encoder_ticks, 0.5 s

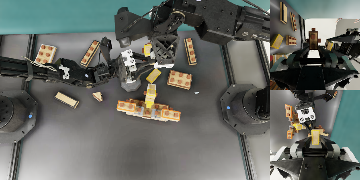R joints -18 5 -7 -7 85 -20, 148 -82 246, 15 9 -98, 99 4 15, 30. L joints 14 19 31 -1 -49 -90, 134 -73 178, 26 -97 -2, 2 -1 100, 31. Camera -120 -7 704, 29 -2 -96, -3 -100 1
1846,2099,1970,1973,3013,1817,30,2202,2267,2397,2035,1489,1023,31

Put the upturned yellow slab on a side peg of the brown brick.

1832,2102,1983,1967,2995,1809,0,2203,2263,2398,2035,1502,1021,0
